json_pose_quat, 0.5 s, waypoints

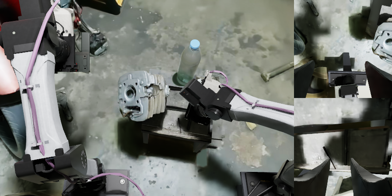R 228 -24 49, 37 8 -92, -27 -95 -19, 34. L 276 356 302, 45 0 -89, 2 -100 1, 87. Camera -71 132 872, 41 1 -91, 2 -100 0
{"right": {"position": [0.228, -0.024, 0.049], "rotation": [0.068, -0.969, 0.151, -0.183], "gripper": 0.034}, "left": {"position": [0.276, 0.356, 0.302], "rotation": [0.001, 0.973, 0.008, 0.231], "gripper": 0.087}}

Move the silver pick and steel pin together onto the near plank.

{"right": {"position": [0.314, -0.090, 0.057], "rotation": [-0.042, -0.925, 0.258, -0.277], "gripper": 0.061}, "left": {"rotation": [0.001, 0.973, 0.008, 0.232]}}
